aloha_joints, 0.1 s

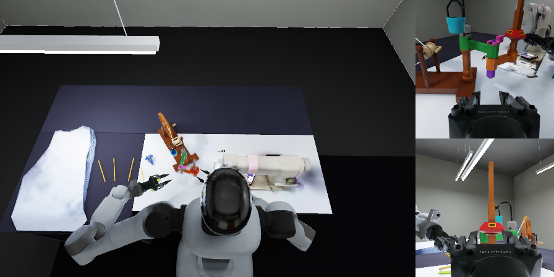R joints -70 59 -21 92 22 39 -20, 318 98 166, 41 87 28, 90 -43 1, 46. L joints 116 -26 -39 -93 -45 -24 46, 323 288 88, 49 -79 -36, -85 -53 2, 37. Camera -170 42 1427, 50 1 -87, 1 -100 0
[2.031, -0.458, -0.674, -1.630, -0.786, -0.416, 0.804, 0.36, -1.220, 1.027, -0.365, 1.604, 0.388, 0.681, -0.351, 0.45]

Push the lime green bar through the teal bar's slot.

[2.323, -0.540, -0.886, -1.731, -0.751, -0.351, 0.654, 0.37, -1.295, 0.941, -0.319, 1.688, 0.432, 0.670, -0.411, 0.40]
